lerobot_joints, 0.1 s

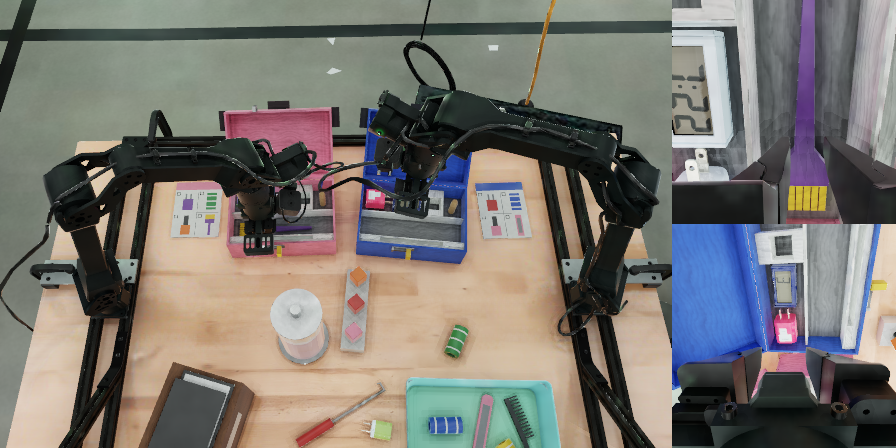R joints -23 106 96 -67 6 -15, 181 -107 174, 19 16 -97, -97 19 -16, 37. L joints 28 106 70 -53 -1 25, 147 168 52, 1 -1 -100, -100 -4 -1, 16. Camera -304 13 1033, 42 1 -91, 0 -100 -1
{"right_j1.pos": -23.4, "right_j2.pos": 105.8, "right_j3.pos": 96.4, "right_j4.pos": -66.9, "right_j5.pos": 5.8, "right_j6.pos": -14.6, "right_grip.pos": 46, "left_j1.pos": 27.8, "left_j2.pos": 105.5, "left_j3.pos": 69.5, "left_j4.pos": -52.8, "left_j5.pos": -1.1, "left_j6.pos": 25.1, "left_grip.pos": 20}

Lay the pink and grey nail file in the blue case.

{"right_j1.pos": -16.4, "right_j2.pos": 98.2, "right_j3.pos": 86.7, "right_j4.pos": -66.2, "right_j5.pos": 5.3, "right_j6.pos": -15.0, "right_grip.pos": 45, "left_j1.pos": 27.9, "left_j2.pos": 104.0, "left_j3.pos": 71.7, "left_j4.pos": -56.4, "left_j5.pos": -1.1, "left_j6.pos": 25.1, "left_grip.pos": 18}
